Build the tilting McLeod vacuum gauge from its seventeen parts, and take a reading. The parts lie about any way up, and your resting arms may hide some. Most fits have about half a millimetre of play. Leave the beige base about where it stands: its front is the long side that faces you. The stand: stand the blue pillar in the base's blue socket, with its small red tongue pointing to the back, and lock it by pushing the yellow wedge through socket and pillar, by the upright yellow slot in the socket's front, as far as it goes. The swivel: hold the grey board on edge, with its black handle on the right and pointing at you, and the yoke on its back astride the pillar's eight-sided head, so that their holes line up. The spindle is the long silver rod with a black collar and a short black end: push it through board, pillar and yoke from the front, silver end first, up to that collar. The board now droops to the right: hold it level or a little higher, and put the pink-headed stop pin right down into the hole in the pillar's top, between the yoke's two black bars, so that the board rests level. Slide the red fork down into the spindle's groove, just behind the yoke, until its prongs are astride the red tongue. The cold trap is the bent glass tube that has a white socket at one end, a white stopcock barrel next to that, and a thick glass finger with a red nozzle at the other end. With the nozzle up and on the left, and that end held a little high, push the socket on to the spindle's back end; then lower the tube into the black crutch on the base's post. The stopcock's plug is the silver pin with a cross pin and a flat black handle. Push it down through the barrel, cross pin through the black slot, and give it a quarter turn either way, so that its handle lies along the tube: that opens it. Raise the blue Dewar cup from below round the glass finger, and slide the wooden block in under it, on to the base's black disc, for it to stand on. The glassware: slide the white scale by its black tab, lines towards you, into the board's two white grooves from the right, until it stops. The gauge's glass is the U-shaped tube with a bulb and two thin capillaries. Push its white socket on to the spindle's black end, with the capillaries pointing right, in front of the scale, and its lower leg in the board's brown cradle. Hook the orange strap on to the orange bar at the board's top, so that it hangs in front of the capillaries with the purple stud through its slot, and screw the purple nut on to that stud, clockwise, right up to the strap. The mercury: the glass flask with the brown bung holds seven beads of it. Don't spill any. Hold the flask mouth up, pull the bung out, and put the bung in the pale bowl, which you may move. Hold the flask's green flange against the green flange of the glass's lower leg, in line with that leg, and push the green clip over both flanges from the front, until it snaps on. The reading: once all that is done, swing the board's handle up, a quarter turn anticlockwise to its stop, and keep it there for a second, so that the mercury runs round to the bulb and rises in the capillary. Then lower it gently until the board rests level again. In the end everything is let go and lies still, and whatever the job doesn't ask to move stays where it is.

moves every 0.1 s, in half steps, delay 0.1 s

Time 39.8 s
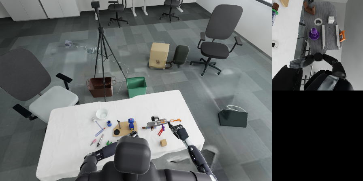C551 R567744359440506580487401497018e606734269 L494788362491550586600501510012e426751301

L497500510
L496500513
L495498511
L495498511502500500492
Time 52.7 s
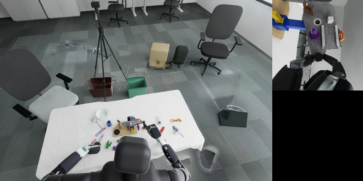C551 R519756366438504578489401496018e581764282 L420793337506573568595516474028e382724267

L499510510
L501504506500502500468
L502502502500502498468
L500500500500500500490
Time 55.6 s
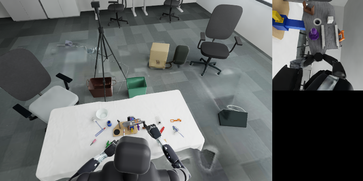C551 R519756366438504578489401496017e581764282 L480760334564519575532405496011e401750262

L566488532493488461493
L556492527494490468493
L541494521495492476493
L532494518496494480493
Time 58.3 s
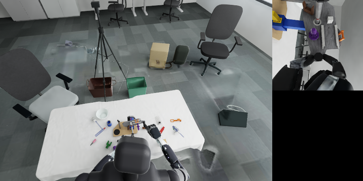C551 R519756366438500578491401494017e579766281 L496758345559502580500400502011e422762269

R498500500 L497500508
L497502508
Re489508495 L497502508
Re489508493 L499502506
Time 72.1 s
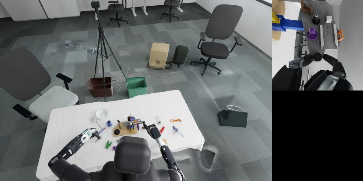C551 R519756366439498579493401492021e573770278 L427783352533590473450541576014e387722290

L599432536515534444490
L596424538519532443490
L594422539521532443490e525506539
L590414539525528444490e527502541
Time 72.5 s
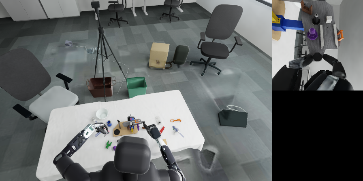C551 R519756366439498579493401492021e573770278 L446768359560574471488545589014e391725295

L584410540528526446490
L577404537529524444490
L575402535529522444490
L566410532526518450490e539502541
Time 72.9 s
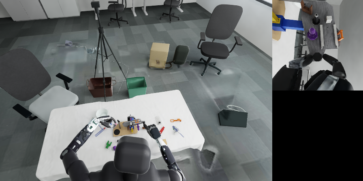C551 R519756366439498579493401492021e573770278 L462750366581551470520524595014e398727303

L562420529523514457490e539496541
L562440529516510468490
L570456530509508473490
L572472529504506481490
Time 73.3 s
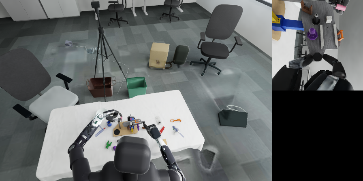C551 R519756366439498579493401492021e573770278 L475735372590531468532503595014e407728311

L574482527500506488490
L561496523499504494490e549486534
L548508516e540486527
L530518512
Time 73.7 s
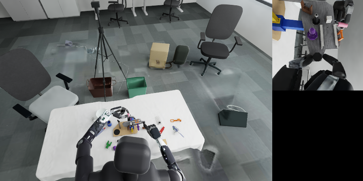C551 R519756366439498579493401492021e573770278 L488733377591525466535500594013e418728318

L521524509
L511516507
L504506501
L502500500
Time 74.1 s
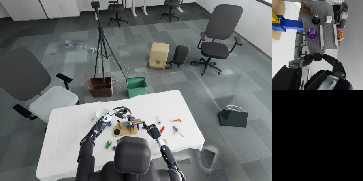C551 R519756366439498579493401492021e573770278 L491737379591525466535500594013e422727320

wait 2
L501500496504502500491
L503500494506504497491
L503502494504504498491
L503506494504502500491
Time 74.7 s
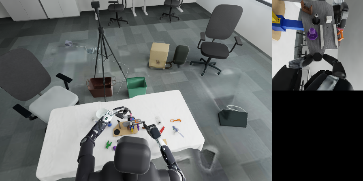C551 R519756366439498579493401492021e573770278 L491736378590525465537497593013e422727320

L501508496
L500510498
L500508500e499490504
L500510500e497490504
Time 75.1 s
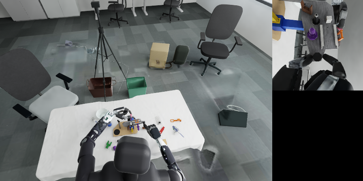C551 R519756366439498579493401492021e573770278 L492738378590525465538496593013e423728320

L498508502
L498506500
L500508500
L502510500
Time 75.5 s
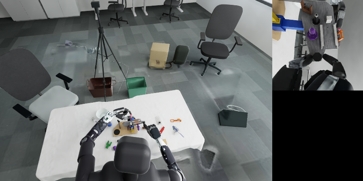C551 R519756366439498579493401492022e573770278 L491739378590525465537496593013e423727320

L500510500
L500508498
L500510498
L500512500
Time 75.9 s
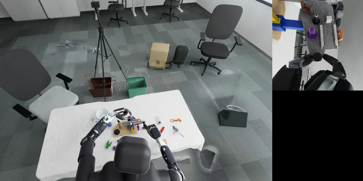C551 R519756366439498579493401492022e573770278 L491741378590525465537496593013e423727320

L500512500e500492504
L502510500e500490504
L500508500
L498506500
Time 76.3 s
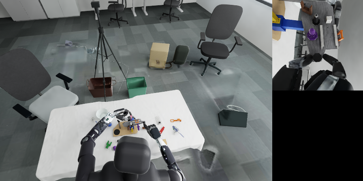C551 R519756366439498579493401492022e573770278 L492743378590525465538495593013e423726321

L500506500
L500506500
L500500500
hold
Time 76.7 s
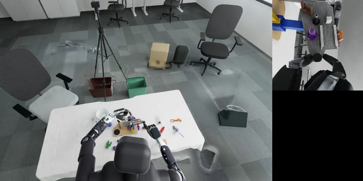C551 R519756366439498579493401492022e573770278 L492743378590525465537495593013e424726321

hold
hold
R500500500500500502540 L500500500500500500524
R500500500500500502540 L500500500500500500524
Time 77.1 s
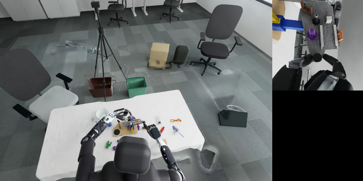C551 R519755366438498579493401492030e573770278 L492743378590525465537495593014e424726321

R500502500498500500525 L500500500500500500516
R502502500498500500508 L500500500500500500506
R502500500500500500505
hold
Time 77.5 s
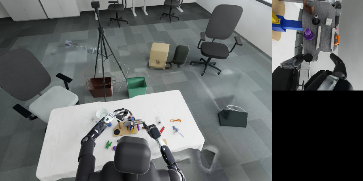C551 R519756366439498579494400493059e573770278 L492743378590525465537496593026e423726321

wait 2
L487490506
L473478511
R509500489 L460468515502496500500
R519500475 L453466514502494500500
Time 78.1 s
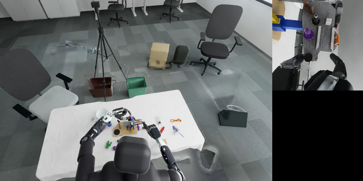C551 R519755366438498579494400493059e574770278 L488740379590525465538496593026e421725321

R530504464498502498500 L443478497506484503500
R535506459 L437490482511474505500
R537510473494506487500 L417500464513464510500
R535516488489508475500 L404502454516454512500
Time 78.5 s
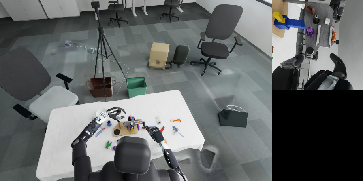C551 R525756359439500580491401494059e578768271 L477736378593529480524491597026e408722314

R538518497486512466476e530480478 L386506444520446514500
R540522501483516460475e530478480 L377508437522442515500
R547526504480520452487 L373506435522438517500
R551528506477520446500 L375508433520438518500
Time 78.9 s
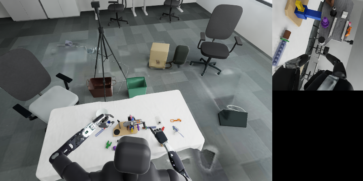C551 R533760359451524584466406507039e585763267 L455736367590538523486475596026e387716292

R553528507475520443500 L381508434518440516500
R556530509474522441500 L383508436518442516500
R556530511476522438500 L398508444516450514500
R554528509476522438500 L413508450514456512500
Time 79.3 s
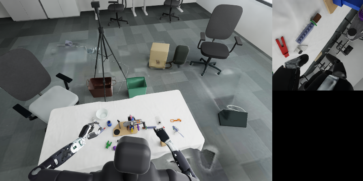C551 R545767361482555581434432532039e593756268 L431736355567539564451458577026e378702271

R552526510477520442500 L452506472507476507500e499486460
R550526510477520444500 L485504490499494504500e499514474
R546526510479518448500
R539522509480516454500
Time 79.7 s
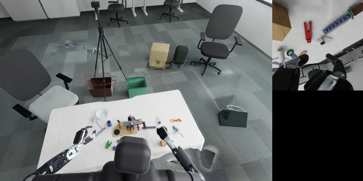C551 R556773362521569570419472552039e597751274 L423737350555539574443453567026e377698264

R531518508485514464500
R525514509488510469500 Le500520488
R515510504492506485500 Le500520488
R504502503
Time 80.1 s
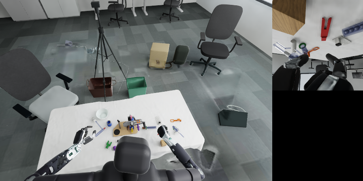C551 R562777364544567560421498561039e597750279 L423737350555539574443453567026e377699262

hold
hold
hold
hold
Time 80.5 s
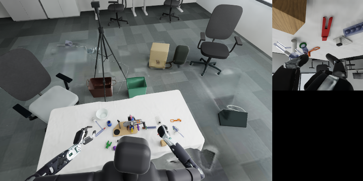C551 R563777364544567559421499561039e597749280 L423737350555539574443453567026e377700262

hold
hold
hold
R488520503
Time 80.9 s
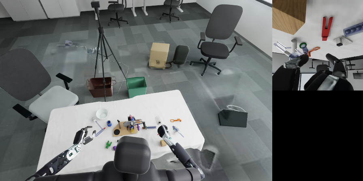C551 R563777364544567559421499561039e596750280 L423737350555539574443453567026e377700262

R478540505
R471556508
R469560510
R481554512
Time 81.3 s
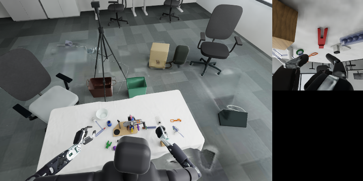C551 R559785365545567559421498562039e593754281 L423737350555539574443453567026e377700262

R498546516
R508534515
R507526511
R505518509
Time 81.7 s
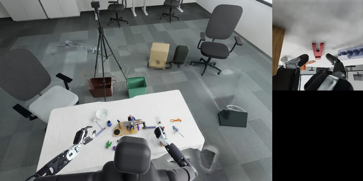C551 R558794368545568559421498562039e590757283 L423737350555539574443453567026e377700262

R503516508
R500508504502498498462
R500504500500498498462
R500500496500498498485
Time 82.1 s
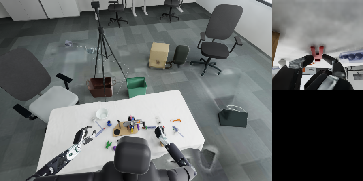C551 R559796370545567559421498562019e589757284 L423737350555539574443453567026e377700262

R500498498500500500485
R500500498500500500485
hold
hold
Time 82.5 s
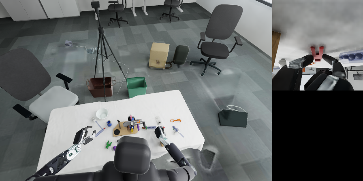C551 R559796369545567559421499562019e590757284 L423737350555539574443453567026e377700262

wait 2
R500482498 L514500496504514500509
R500464498 L527500493506526497509
R491460493497496508490 L539502489508538497507
R480464486496494519490 L549500488512548497500
R465464476494492531490 L559498487514558496500e505548526
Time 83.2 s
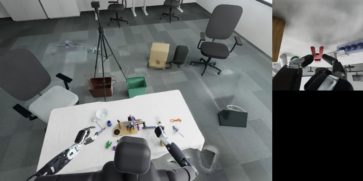C551 R558790368541570559420496560019e591756283 L429737347571535562458450576031e378704264

R454464469489490542490 L567498486516566496500
R441458461486486552490 L571496485518568496500
R432452456487484560490 L575496485518570496500
R425448451486482566490 L569496487515564494500
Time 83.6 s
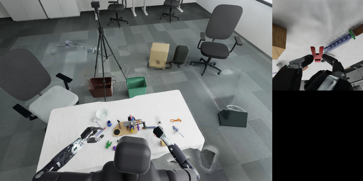C551 R547782361509583554421473555019e592756279 L443737343593528524496442581031e379713272

R421448447484480568490 L563496488513558494500
R421448447485482570490 L551496490512548497500
R421448447483482571490 L543496493510538497500
R419446448483482571490 L524498497504520500500
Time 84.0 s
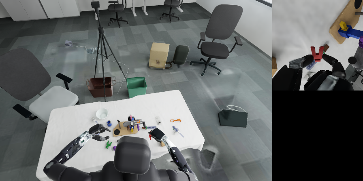C551 R530771350459581542436442550019e589760273 L454737341596525489525435571031e384721283

R419446448485482570490 L508498501502506500500
R419446446485480570490 Le504512498
R417448446483480571490 Le503512496
R417448448483480571490
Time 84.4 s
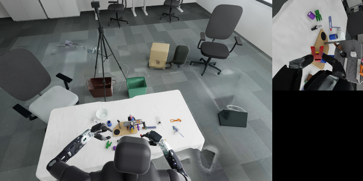C551 R513759340419553525465422552019e581766269 L456736340595525484529433569031e385722286

R417448448483480573490
R421452462482482569490
R424454473484484563490
R427456493485484558490
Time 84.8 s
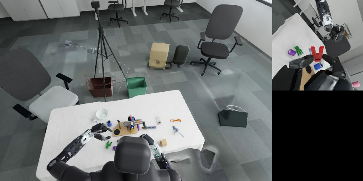C551 R497749331401508509499419559019e567773266 L457736340596525484529434569031e386723286

R429456509487484558490
R437462514490486550490
R445468513491488541490
R459476511492492531490
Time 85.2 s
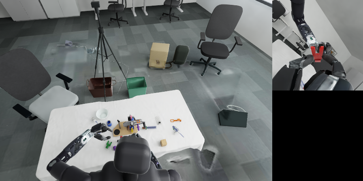C551 R483741332404471500522429567019e552777271 L456736340596525484529433569031e386723286

R467480510495494523490 Le503512496
R482488504498496512490 Le503512496
R494494501
hold
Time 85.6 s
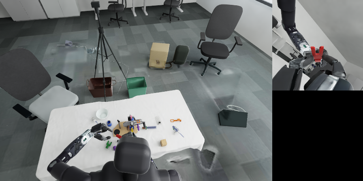C551 R478738333409458498528435571019e544777274 L456736340596525484529433569031e386724285

hold
hold
hold
hold
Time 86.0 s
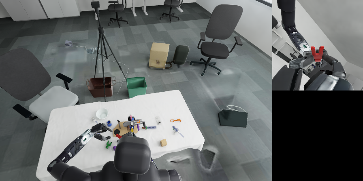C551 R478738333409458497528435571019e544777274 L456736340596525484529433569031e386724285

hold
hold
L520502496
L539506491500502498500
L545508488
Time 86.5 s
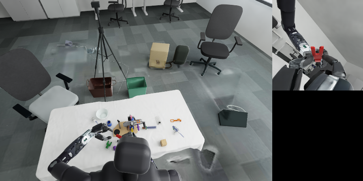C551 R478738333409458497528435571019e544777274 L459737340596525484529433569031e387725285

L543508489
L535506492
L530506494
L522506495
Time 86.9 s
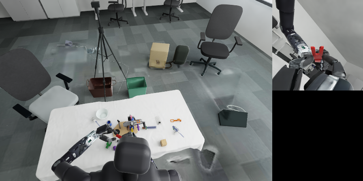C551 R478738333409458497528435571019e544777274 L467738338596524484529433569031e389729287

L516504496
L508502497498500500465
L504500498500500500465
L502502500500500500488
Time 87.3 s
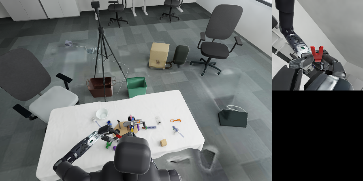C551 R478738333409458497528435571019e544777274 L469739338596524484528434569015e390731287

L502502500500502500489
L502502500500502500489
L500502498500500502489
L500500498
hold
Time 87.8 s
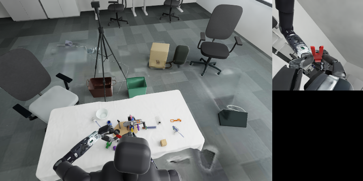C551 R478738334410457497528435571019e544777274 L469739338596524484528434569015e390731287

hold
hold
R500500500500500500525
R500500500500500500525
R500500500500500500518
